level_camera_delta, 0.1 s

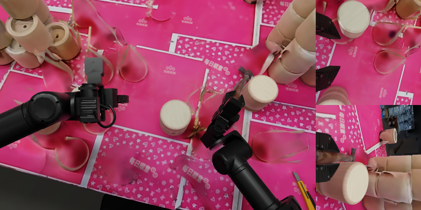R 321 903 333, 50 45 74, 82 2 -57, 25. L -159 777 272, -2 95 30, 100 0 4, 62. Camera 1021, 0 95 31, 100 0 0

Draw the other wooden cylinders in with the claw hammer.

R502507482498500499475 L500500500500500500499
